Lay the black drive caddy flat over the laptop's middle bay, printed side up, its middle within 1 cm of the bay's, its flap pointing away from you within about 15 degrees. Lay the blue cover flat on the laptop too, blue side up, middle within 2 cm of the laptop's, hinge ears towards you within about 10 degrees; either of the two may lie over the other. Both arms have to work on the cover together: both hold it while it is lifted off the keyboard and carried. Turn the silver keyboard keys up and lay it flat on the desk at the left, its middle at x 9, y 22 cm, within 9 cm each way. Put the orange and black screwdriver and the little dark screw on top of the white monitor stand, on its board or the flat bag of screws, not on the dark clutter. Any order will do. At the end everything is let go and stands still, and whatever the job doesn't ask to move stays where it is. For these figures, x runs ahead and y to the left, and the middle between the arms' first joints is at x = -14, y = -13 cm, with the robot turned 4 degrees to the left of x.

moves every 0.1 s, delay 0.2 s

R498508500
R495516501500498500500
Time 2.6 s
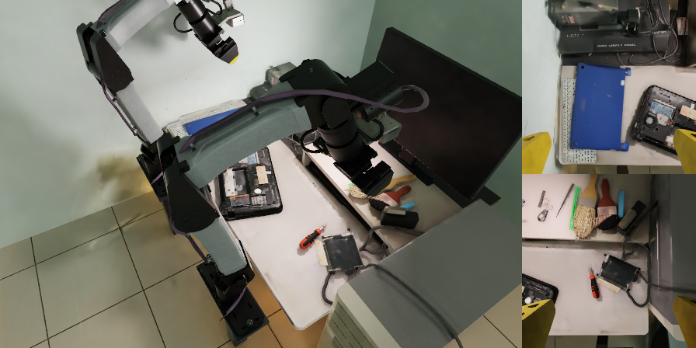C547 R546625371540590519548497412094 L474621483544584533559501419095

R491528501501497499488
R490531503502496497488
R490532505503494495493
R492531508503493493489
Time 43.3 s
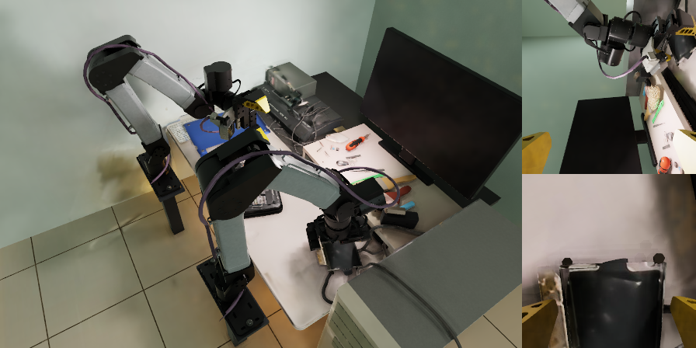C547 R546695370523596515597476505090 L503640425564495424499600493094

R500508501
R499508501
R499507501
R500504501
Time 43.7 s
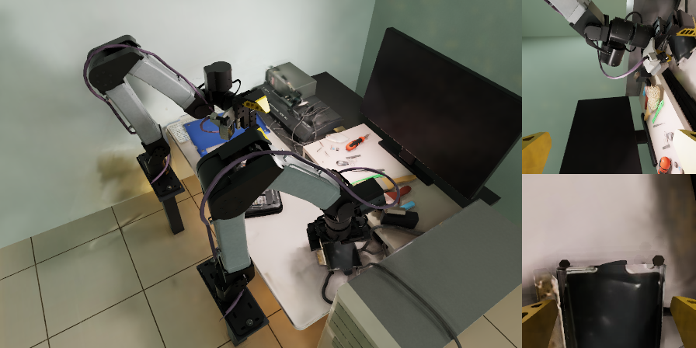C547 R546696370523596515597476505090 L503640425564495424499600493094

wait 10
R500502501
R500503501
R501502501500500501475
R501502501500500501475
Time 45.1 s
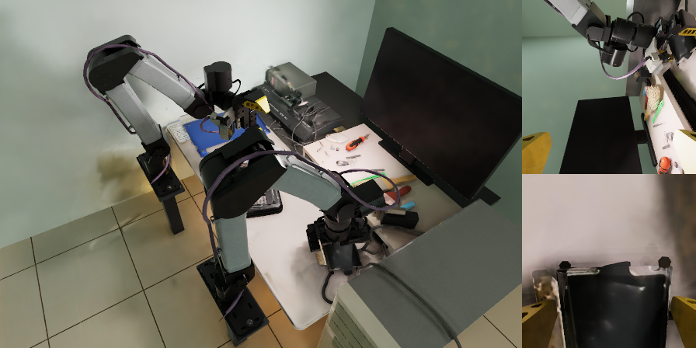C547 R546697370523596515597477505090 L503640425564495424499600493094

R501501501500500500484
R501501501500500500484
R501501501500500500484
R501501501
R501501501
R501501501
R501501501
R501501501
R501501501
R501501501
R501501501
R501501501
hold
R501501501
R501501501
R501501501
R501501501
hold
R500497501
R499492501
R496478502
R494465504
R491442508
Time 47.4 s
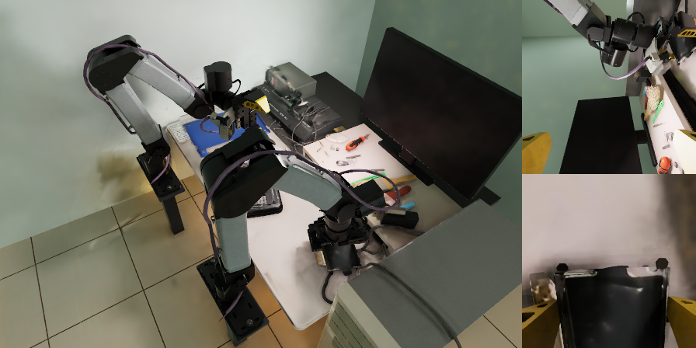C547 R545697370522597515597477505082 L503640425564495424499600493094

R490424512
R491426518506506498490
R490438520510513501490
R493464523517521505490
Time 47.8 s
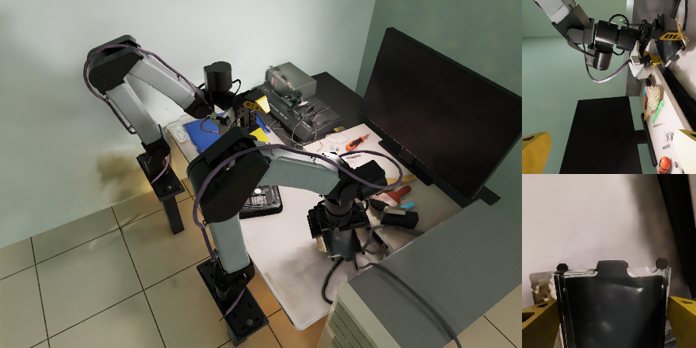C547 R545683374523596517597475507082 L503640425564495424499600493094

R499480528523527507490
R506484534529530507490
R511484539533530507490
R512481542535529508490
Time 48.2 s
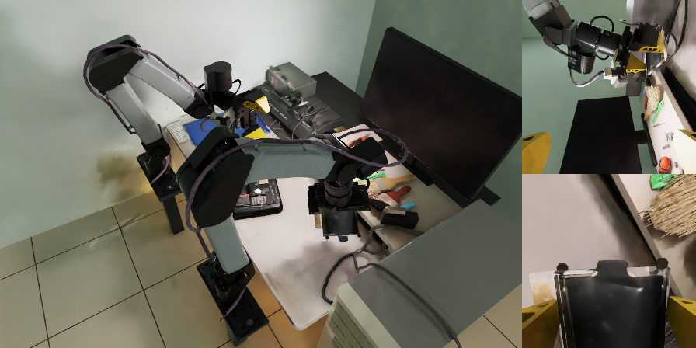C547 R544674383523593527597480486082 L503640425564495424499600493094

R513477543537528508490
R511473544538526511490
R509470543539525513490
R507464542539522515490
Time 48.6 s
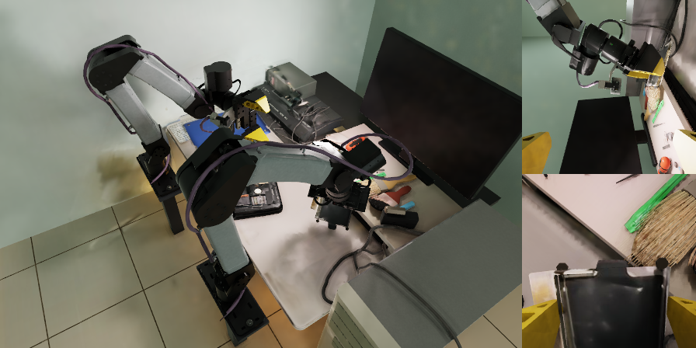C547 R546673395524585546590499456082 L503640425564495424499600493094

R505461540540519517490
R501457538540515519490
R497456535540513521490
R491454533538509524490
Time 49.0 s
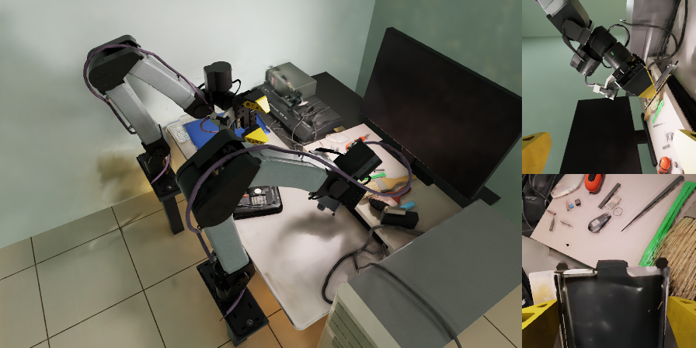C547 R547668407522571567575532442082 L503640425564495424499600493094

R487452530538506525490
R482449526536502527490
R478449522534498528490
R472448517531494529490
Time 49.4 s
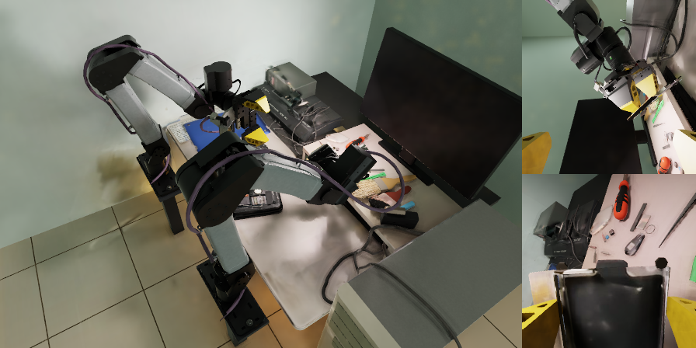C547 R545660415514551585553568450082 L503640425564495424499600493094

R467448513529490530490
R461451507524486531490
R456453502521483531490
R455457505517483527490
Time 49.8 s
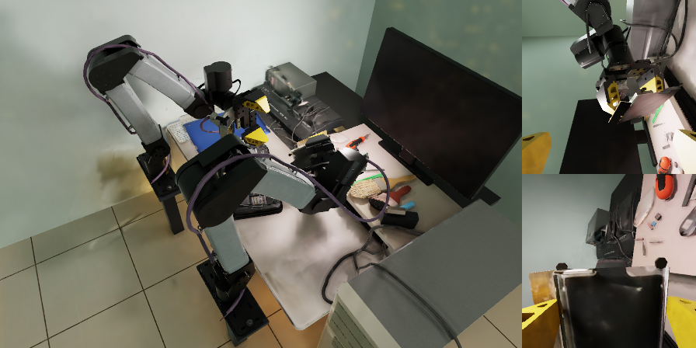C547 R537651419497529596525593473082 L503640425564495424499600493094

R454462510514484522490
R462466519510489512490
R473471524508495504490
R487477521506500499490
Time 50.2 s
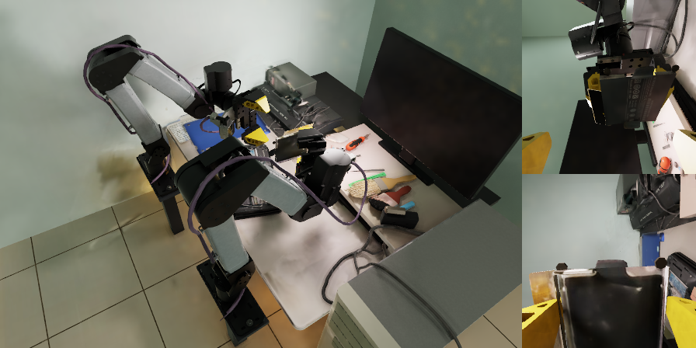C547 R523645421475512596496599487082 L503640425564495424499600493094

R498482516505504497490
R506485510504506497490
R508485506504506496490
R508484504505505495490
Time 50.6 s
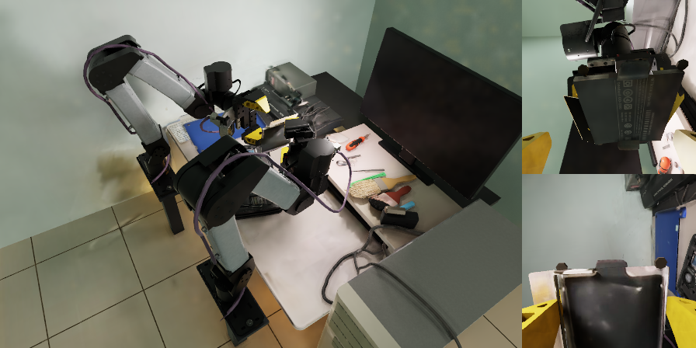C547 R515642427468508594492599488082 L503640425564495424499600493094

R508484504505505495490
R507484504505504495490
R507484503505504495490
R506485503504503495490
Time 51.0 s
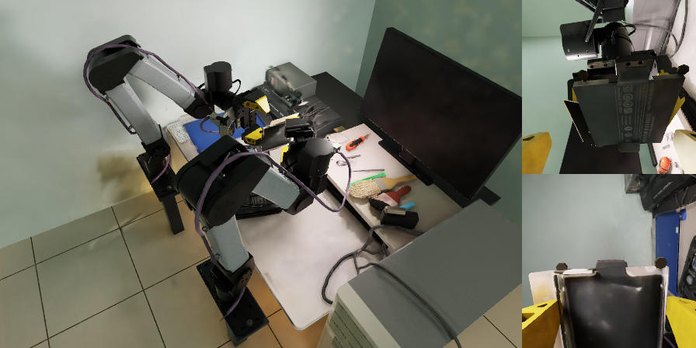C547 R516642427469508595492599489082 L503640425564495424499600493094

R505487502504502496490
R503489502503501497490
R501493500
R499496500
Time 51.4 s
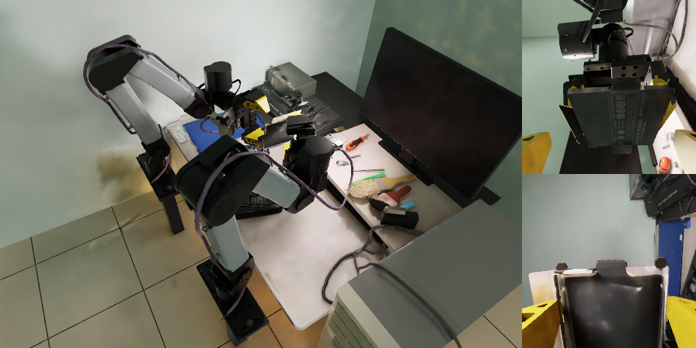C547 R517640428472507596493599491082 L503640425564495424499600493094

R499497499
R499498499
hold
hold
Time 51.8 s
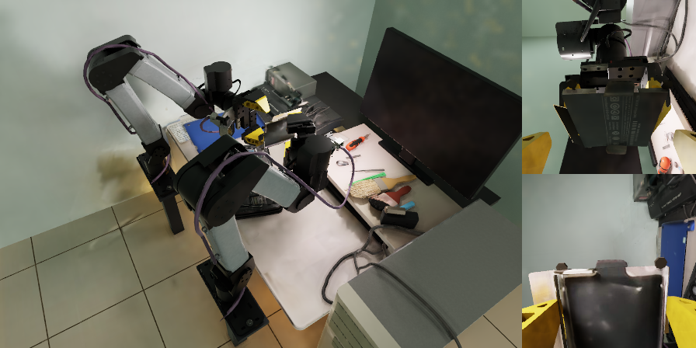C547 R518638428472506596495600493082 L503640425564495424499600493094

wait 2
L499500498
L499500496501500500500
L499501491502500500500
L499501487503499500500
L499500490503499499500
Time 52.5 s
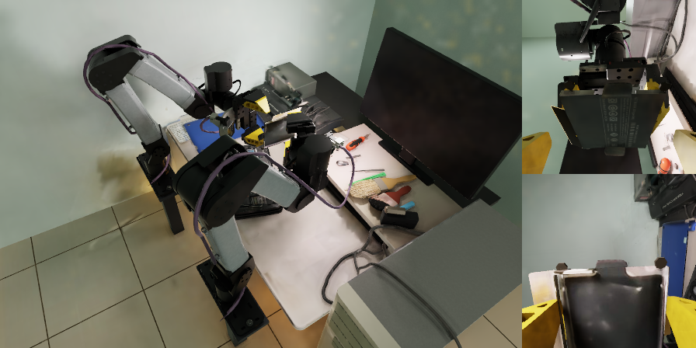C547 R518638428473505596496600493082 L503641425564495423499600493094

L500500493
L501502495
L501502493
L501501492
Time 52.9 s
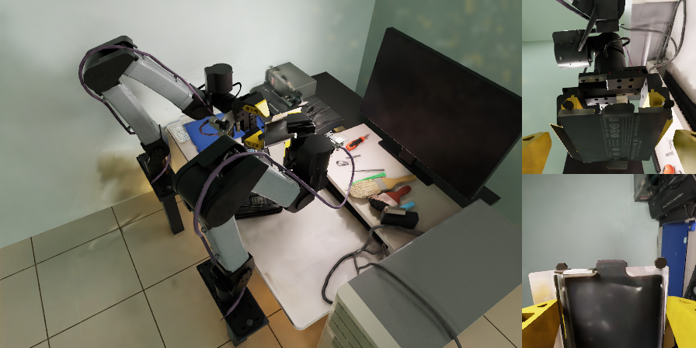C547 R518638428473505596496600493082 L503640421563496423500600496094

L501501492
L500501495
L500501496
L500501498
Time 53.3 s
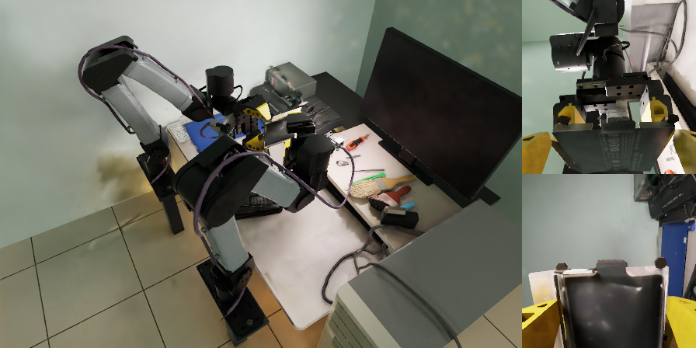C547 R518638428472506596495600493082 L503641418563497423500600496094

L499501498
L498501499
L498500499500499500470
L498501499500499500470
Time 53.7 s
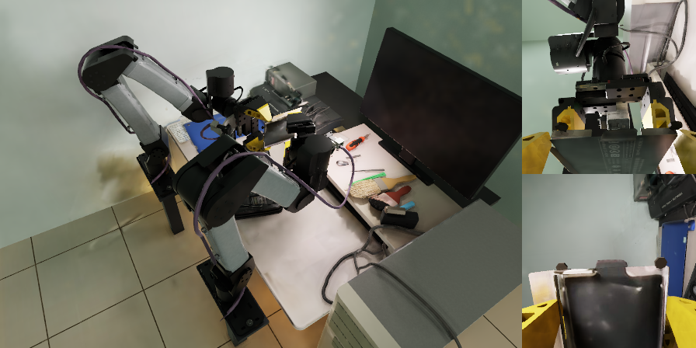C547 R518638428472506596495600493082 L504641418564497423500600496094

L498500499500500500483
L498500499500500500483
L498500499500500500483
L498500499
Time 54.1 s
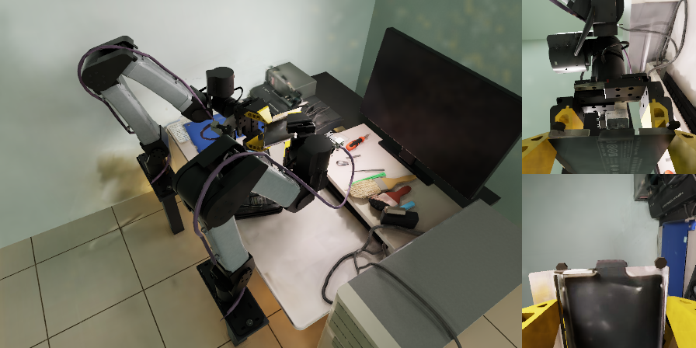C547 R517638428472505596495600493082 L504641418564497423500600496083

hold
hold
hold
hold
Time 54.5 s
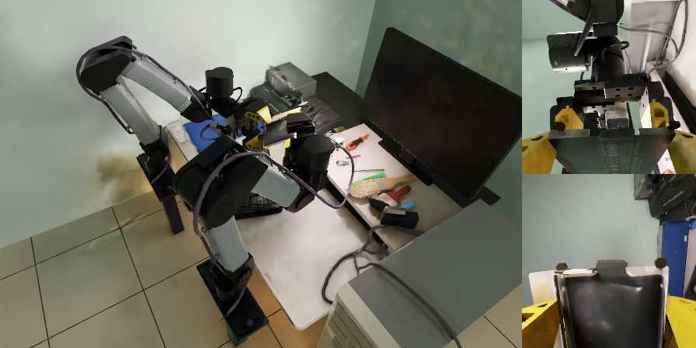C547 R517638428472505596495600493082 L504641417565497424500600496083

hold
R501501501500501500514
R501501501500501500513
R501501500500501500511
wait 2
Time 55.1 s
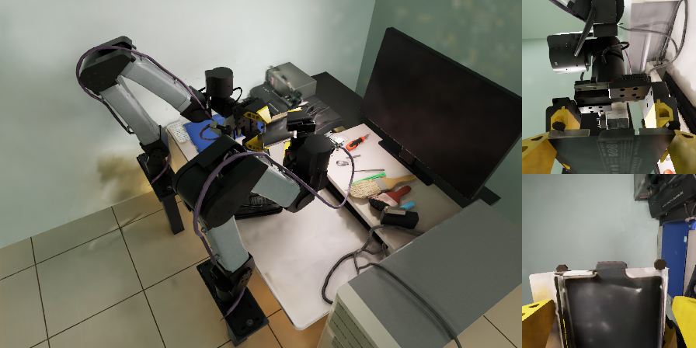C547 R517638428472505596495600493094 L504641417565497424500600496083

hold
R501501497
R503501493
R509501481
R514501469
R528502472497504495500
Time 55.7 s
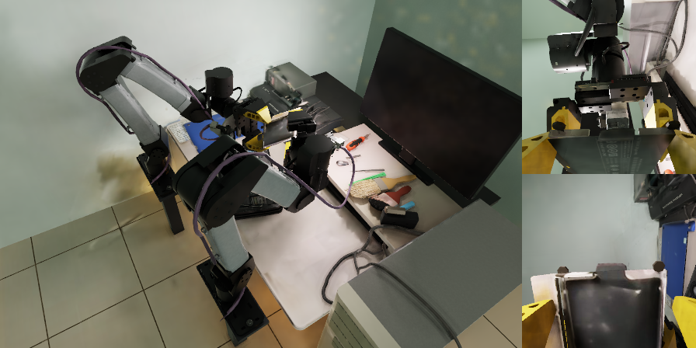C547 R519638427474505596495600493094 L503641417565497424500600496083

R536503480495507491500
R545506498489512486500 L503503499499499504490
R551508509484516481500 L506506499497498508490
R551517510477518479500 L515514497494495518490
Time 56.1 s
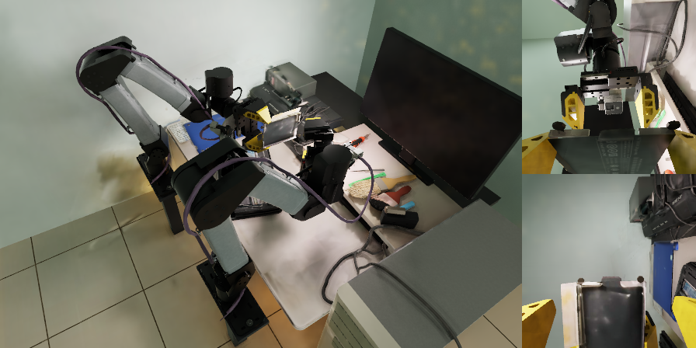C547 R531637420483509598500600491094 L503641417565497424500600496083

R548530506471518479500 L524519495491492526490
R539539498465514481500 L529525494490489534490
R532541491462511481500 L529532495490486539490
R522539484459505482500 L524538496492484543490
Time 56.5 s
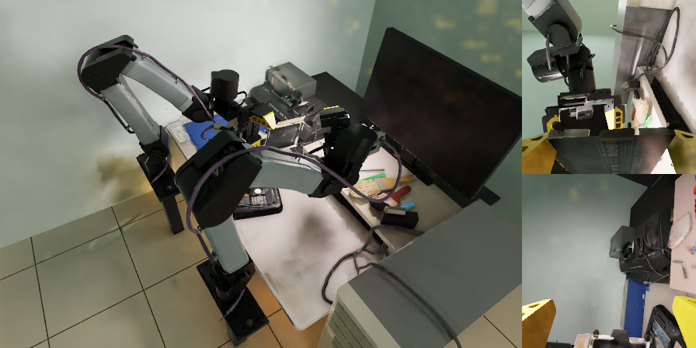C547 R547636424505526596522594474094 L507644415565503424485598491083

R515537478458501483500 L519543496494483545490
R507535472457496485500 L512546496497482546490
R501534467456493487500 L505548495499482546490
R494530463456490489500 L497549496503481545490
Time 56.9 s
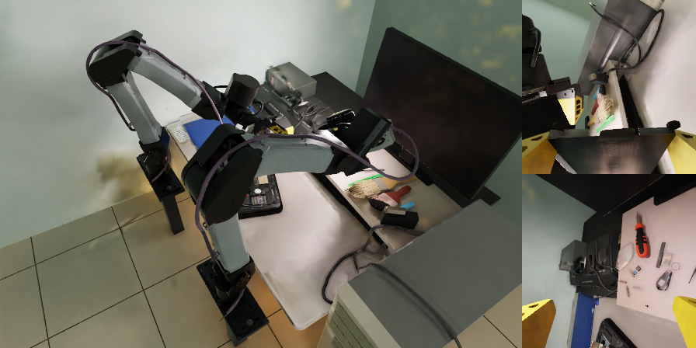C547 R556643421522554581537572442094 L514652411568524431451585481083

R489526460456487491500 L491548497506481545490
R485521456456484493500 L483545500510481543490
R482518454457482495500 L477542502513481543490
R480515455460481498500 L469538505517481541490
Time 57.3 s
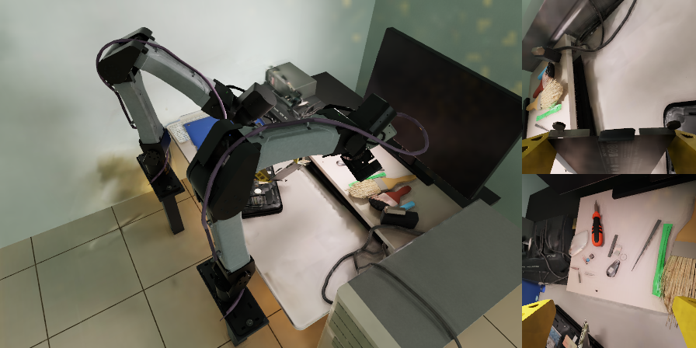C547 R557648413528577557551538423094 L514664407561552441424560474083

R478513456463481500500 L460539508520481543490
R480511465470485502500 L449539513524481544490
R483510473477488503500 L441537519528481545490
R486510483485492504500 L433531526533482544490
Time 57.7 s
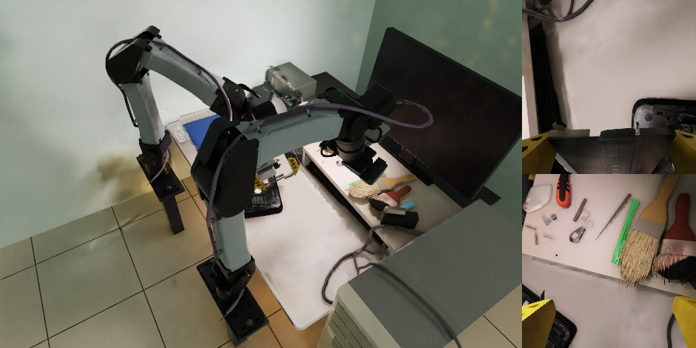C547 R553651401528591532566506425094 L512669403550575456413540470083

R490509489490495505500 L429523531536484542490
R492508494494497505500 L432509536540486537490
R494506497496499505500 L443494535542489530490
R494505499497499504500 L458496530534493521490
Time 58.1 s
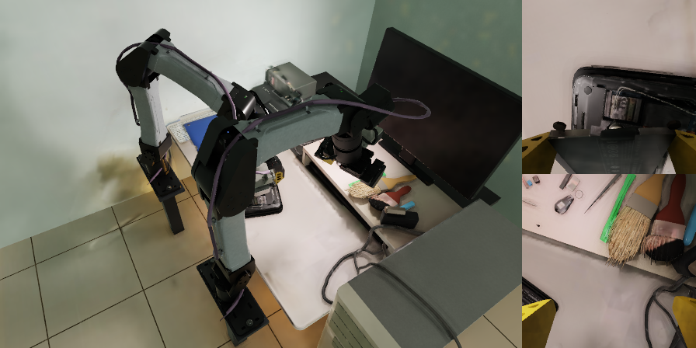C547 R551652395526594521571496430094 L498677405521597485407515466083

R495505499498500504500 L467505528526494515490
R495504500499500504500 L476510524517496510490
R496503500 L484511518512497507490
R498501500 L488508513508498506490
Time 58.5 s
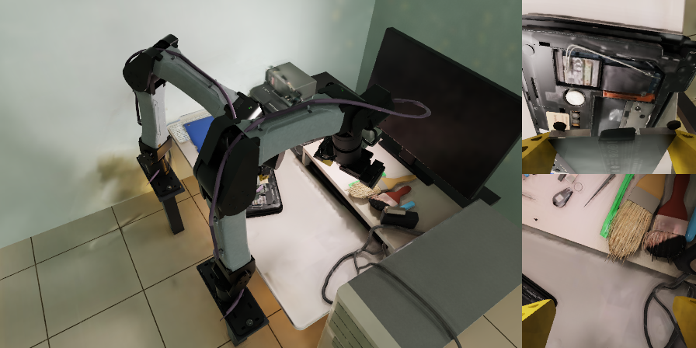C547 R550653395524595519572496431094 L488677409504599511407508464083

L491505510506498505490
L492503509505499504490
L492502508505499504490
L492502508505499504490
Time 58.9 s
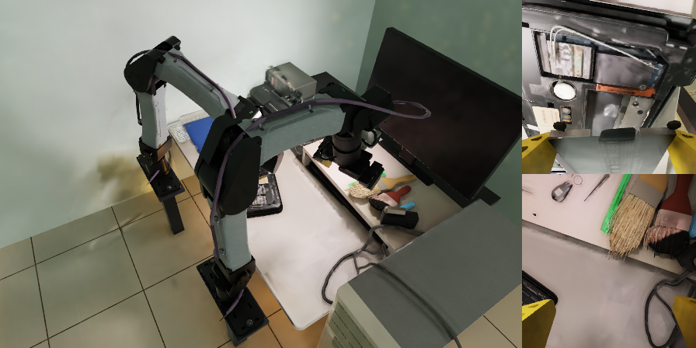C547 R549654394522596518572496431094 L487679411502599515408508463083

L493502508505499504490
L493502508505500504490
L493502506504500504490
L495500504502500503490
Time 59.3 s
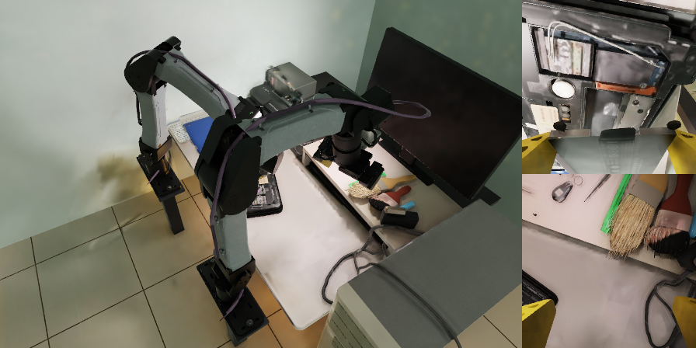C547 R549654394522596518572497431094 L486679411501599517408508462083

L497500502
hold
hold
hold
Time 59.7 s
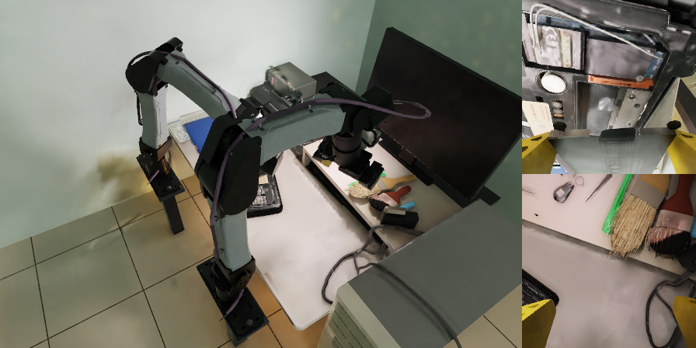C547 R549653394522596519572497431094 L485680413498598520408506462083

hold
L500502499
L500505498
L499510497
L500514496
L501514495
L503512494499500497490
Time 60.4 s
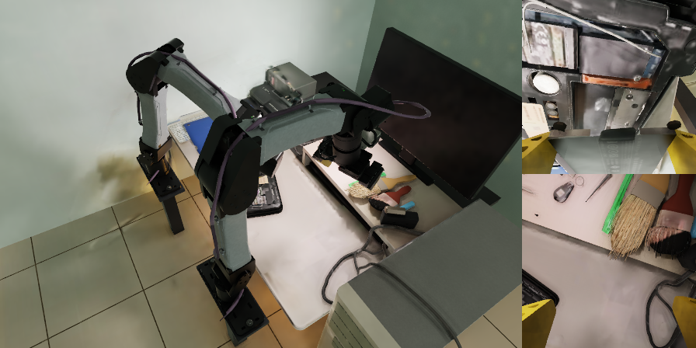C547 R549653395522596519572497431094 L484681413496598520408505462083

L505508493499500496490
L505507494499500496490
L505508495499500497490
L505509496499500497490
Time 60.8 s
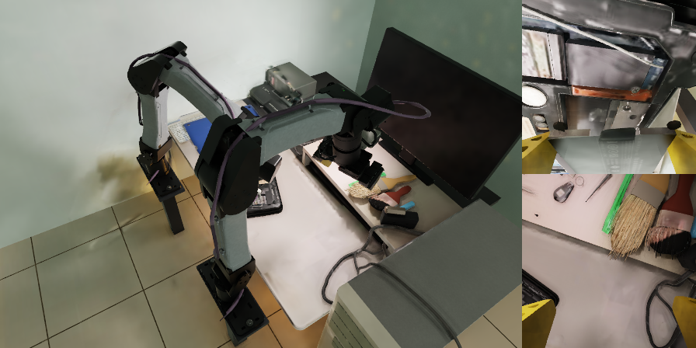C547 R549653395522596519572497431094 L483684413496598521408504462083

L505509496
L505507496499500497490
L505505496499500497490
L505503496499500497490
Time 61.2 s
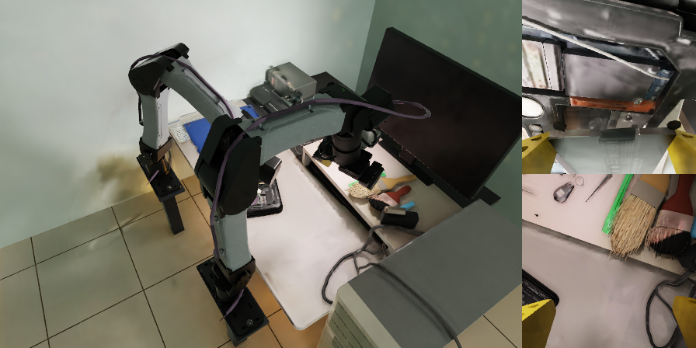C547 R549653395522596519572497431094 L483687413496598521408505462083

L504502497
L504502497
L503501497
L503501497
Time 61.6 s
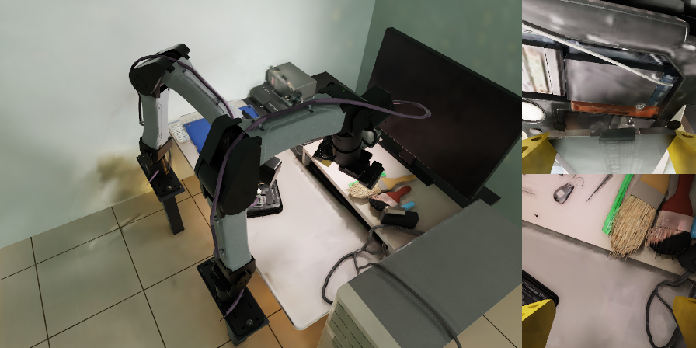C547 R549653395522596519572497431094 L483687412497598521408505461083

L502500498
hold
hold
hold
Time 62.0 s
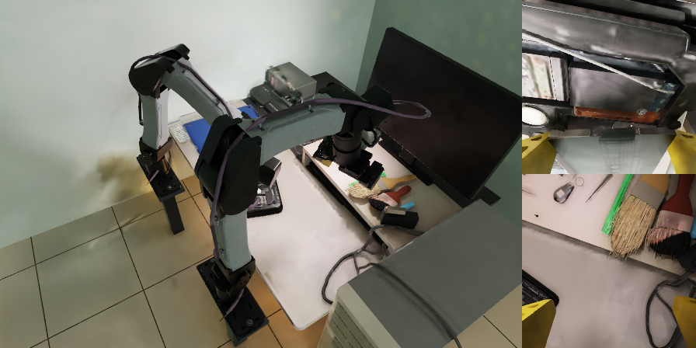C547 R549653395522596519572497431094 L484688412499598520408507462083

hold
L500500500500500500514
L500499500500500500512
L500499500500500500511
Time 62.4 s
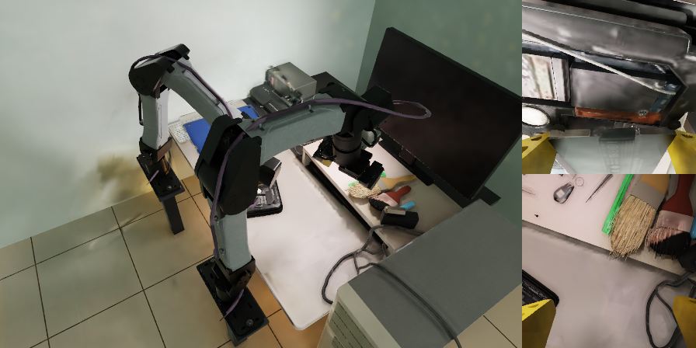C547 R549653395522596519572497431094 L484688412499598520408507462083

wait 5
L500496500
L500492500
L501477502
L502462503
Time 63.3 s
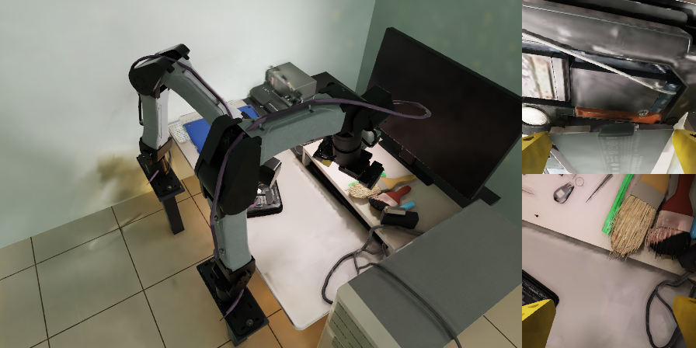C547 R549653395522596519572497431094 L484688412499598520408507462093

L509462515500489496494
L513468528501478494495
L513481544502468493490
L515488551504463492493
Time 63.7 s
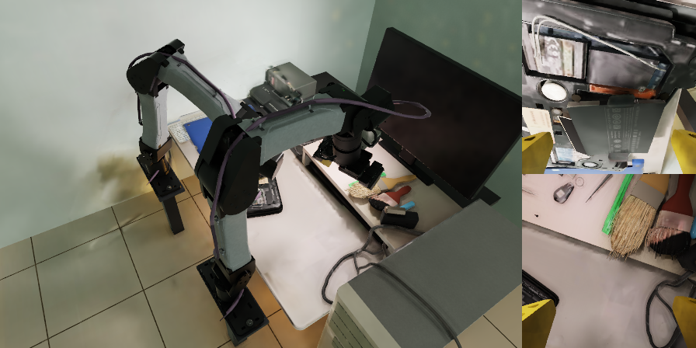C547 R549653395522596519572497431094 L486680413500598520410508458090

L514490551504462490490
L513489550504462489493
L512488551504462488490
L512487552505462487493
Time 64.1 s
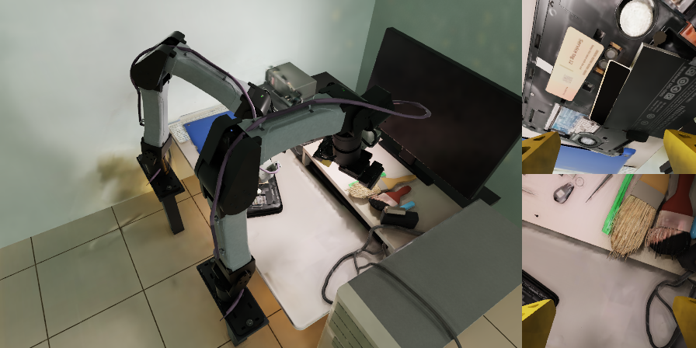C547 R549653395522596519572497431094 L490678429497597523432515428078

L510487552506462487490
L509487553507462486493
L505487553507462486490
L503487555508461486493
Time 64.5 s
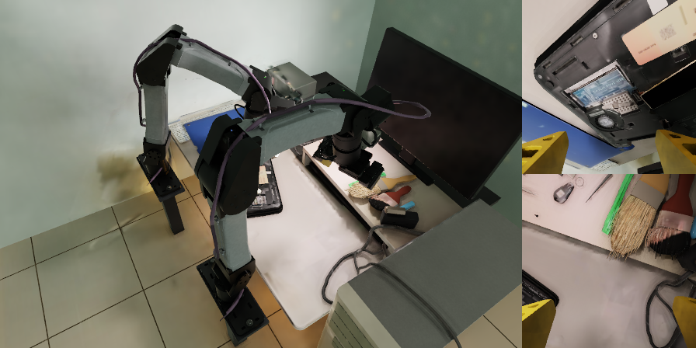C547 R549653395522596519572497431094 L490677446493596526466523409066

L500486555509461486490
L497486556509462486493
L494488554510462486490
L491489553511462486493
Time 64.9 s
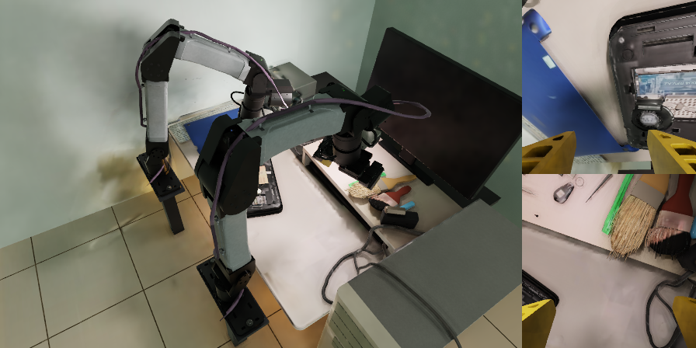C547 R549653395522596519572497431094 L488676463490595529507530405053

L496499539509472489495
L499509526507483491500
L503512514505492494500
L503513508504496496500
